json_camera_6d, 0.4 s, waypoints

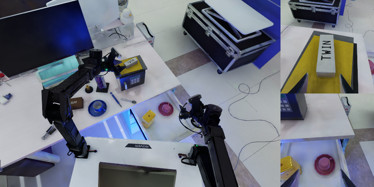R 250 63 815, -35 -45 82, 92 -33 22, 55. L -108 -168 869, 72 -21 66, 59 70 -41, 44. Camera 873, 2 -50 -87
{"right": {"position": [0.250, 0.063, 0.815], "rotation": [-0.172, -0.834, -0.524, 0.920, -0.325, 0.216], "gripper": 0.055}, "left": {"position": [-0.108, -0.168, 0.869], "rotation": [0.375, -0.686, -0.624, 0.589, 0.696, -0.411], "gripper": 0.044}}

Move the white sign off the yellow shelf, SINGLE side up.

{"right": {"position": [0.250, 0.063, 0.815], "rotation": [-0.172, -0.834, -0.525, 0.921, -0.326, 0.216], "gripper": 0.055}, "left": {"position": [-0.106, -0.173, 0.864], "rotation": [0.370, -0.669, -0.644, 0.581, 0.708, -0.401], "gripper": 0.044}}
